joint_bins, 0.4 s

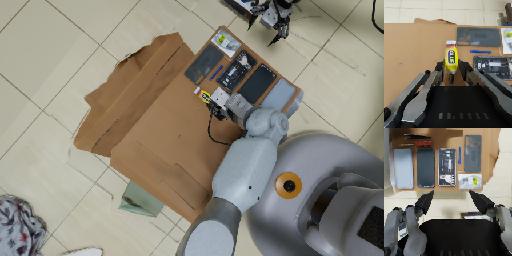R joints 25 24 -71 77 29 -7 -66, 485 -350 112, 5 40 -92, 99 -12 0, 83. L joints 155 86 -90 -90 -138 -14 -63, 509 -97 52, 57 -6 -82, -9 -100 0, 32. Camera 476 66 966, 3 -5 -100, -83 -55 0

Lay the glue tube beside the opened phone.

128 128 128 128 128 128 128 231 138 140 126 142 133 130 127 50
